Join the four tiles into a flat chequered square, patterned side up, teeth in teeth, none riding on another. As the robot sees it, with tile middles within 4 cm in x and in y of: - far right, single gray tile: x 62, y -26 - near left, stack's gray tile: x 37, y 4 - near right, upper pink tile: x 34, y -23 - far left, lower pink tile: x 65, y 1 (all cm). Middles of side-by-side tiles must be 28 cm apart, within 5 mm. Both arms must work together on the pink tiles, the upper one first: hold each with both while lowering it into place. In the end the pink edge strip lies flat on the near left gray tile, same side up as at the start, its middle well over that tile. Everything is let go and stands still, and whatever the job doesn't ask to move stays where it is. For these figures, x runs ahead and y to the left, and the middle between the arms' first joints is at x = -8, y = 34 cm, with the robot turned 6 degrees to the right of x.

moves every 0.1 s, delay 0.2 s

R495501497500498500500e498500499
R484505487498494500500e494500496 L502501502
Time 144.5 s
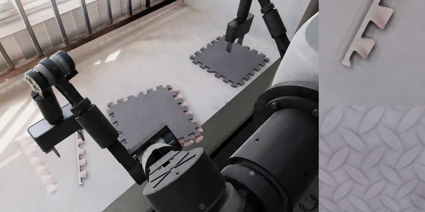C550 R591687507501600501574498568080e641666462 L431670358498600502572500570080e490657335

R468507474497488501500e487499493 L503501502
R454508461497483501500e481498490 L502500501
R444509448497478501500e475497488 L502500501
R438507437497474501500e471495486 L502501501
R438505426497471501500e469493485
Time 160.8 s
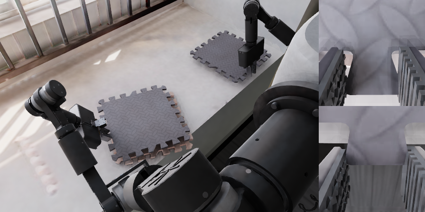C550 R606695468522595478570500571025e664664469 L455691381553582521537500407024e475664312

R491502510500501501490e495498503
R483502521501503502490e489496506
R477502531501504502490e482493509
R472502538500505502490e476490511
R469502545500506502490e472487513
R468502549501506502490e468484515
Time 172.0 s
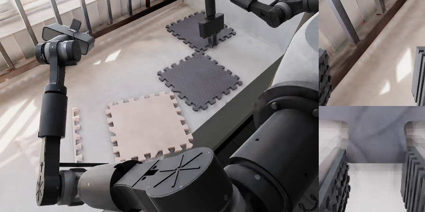C550 R571702529519595477578500563025e620631487 L428629455506537593594530482039e443638311

hold
hold
R501500500
R502500499
R502500499
R502501500
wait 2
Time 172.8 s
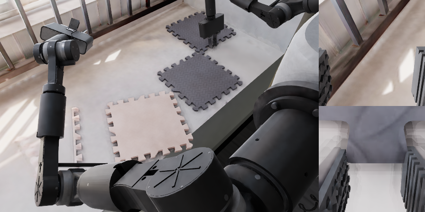C550 R571702529519595476578500563025e620632487 L428629455506537593594530482039e443638311

hold
hold
R500500500500500500515
R500500500500500500515
R500500500500500500509
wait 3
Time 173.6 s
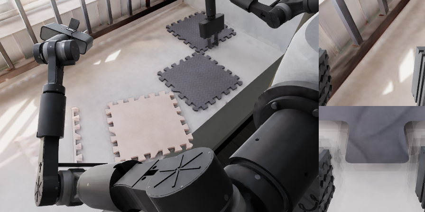C550 R572702529519595476578500563040e620632487 L428629455506537593594530482039e443638311

R500495500
R500491500
R496474496
R492458491
R490454491
R489452491
R493473495
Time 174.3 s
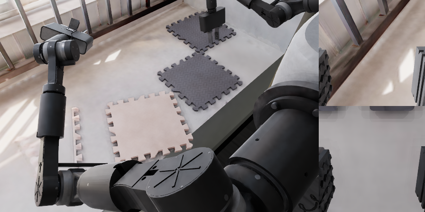C550 R570687525519595476578500562040e620631487 L428629455506537593594530482039e443638311

R497493500
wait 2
R499500500e499500500
R496500499500497501500e499500499
R492500498501493502500e498500499
R488499497502489503500e497500498
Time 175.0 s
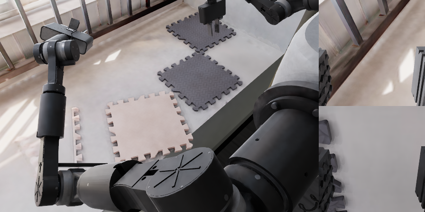C550 R567680524518596477577501563040e619629488 L428629455506537593594530482039e443638311

R484499495502486504500e496499497
R480498493502483505500e495499497
R477498491503480505500e494498496
R474497490503477505500e493498496
R470497487503474506500e492497495
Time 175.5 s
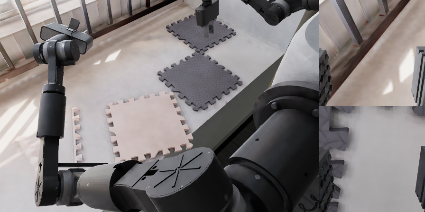C550 R557679520516598486552504585040e616628486 L428629455506537593594530482039e443638311

R468496484503472506500e492498495
R467496481504470506500e492498495
R464496478504468506500e492497495
R463496474505465506500e491497494
R462495470505463505500e490497494
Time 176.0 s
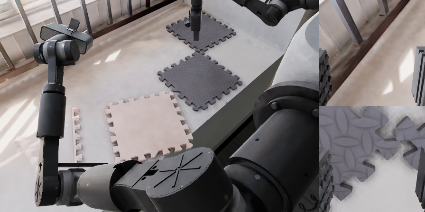C550 R541678512509600498503502600040e613627484 L428629455506537593594530482039e443638311

R463496466505462505500e490496494
R463496461505460505500e490496494
R466497458505459504500e490495494
R468497455506459503500e489495493
R470498452506459502500e489494493
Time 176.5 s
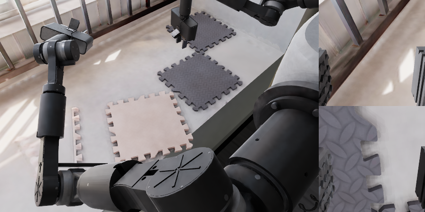C550 R522676493496599509435490575040e608625481 L428629455506537593594530482039e443638311

R473500447506458502500e489494493
R477501447507458502500e491494494
R482503445506458501500e491494494
R487504444506458501500e491494494
R490505442507458501500e491494495
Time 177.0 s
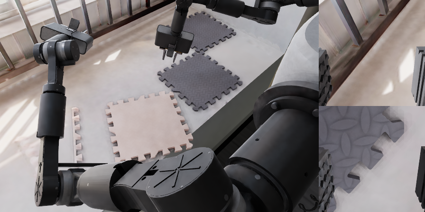C550 R509676465483598511402482503040e603623478 L428629455506537593594530482039e443638311

R495507444507460500500e491493494
R500508444506460500500e491493495
R504509447506462500500e492493495
R508511450506463500500e492493495
R511512452506465499500e492494495
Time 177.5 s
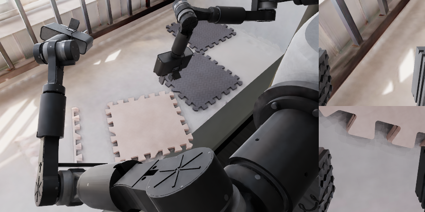C550 R507681435475597506429485431040e599620475 L428629455506537593594530482039e443638311

R514512455506467499500e492494495
R516511459505469500500e494494496
R518511464504471499500e495494497
R518512469504474499500e494494497
R518511473503477499500e495494497
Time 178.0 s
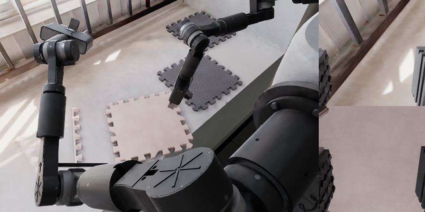C550 R515687412475597498483494402040e596617473 L428629455506537593594530482039e443638311

R517510476503479499500e496495498
R515508481503482500500e496496497
R514507484502485500500e497496498
R511506488502488499500e497497499
R508504492501491499500e498498498
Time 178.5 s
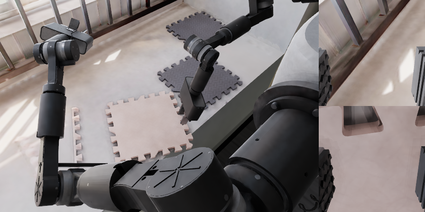C550 R525692399477597494522499403040e594614472 L428629455506537593594530482039e443638311

R504502495500495500500e499499500
Re499499500
hold
hold
hold
